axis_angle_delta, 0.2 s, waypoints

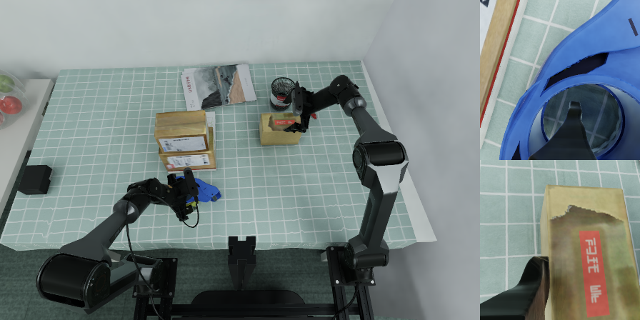R 467 -148 120, 18 60 -78, 98 -7 18, 99. L 209 186 49, 21 -35 -91, -95 -29 -11, 63. Camera -92 46 891, 46 -3 -89, -5 -100 1

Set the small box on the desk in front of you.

right position: -0.4 0.5 -3.1; rotation: 0.25 0.96 0.12 3.6
left position: 0.0 0.0 0.0; rotation: 0.39 0.19 -0.90 0.1; gripper: 6.3
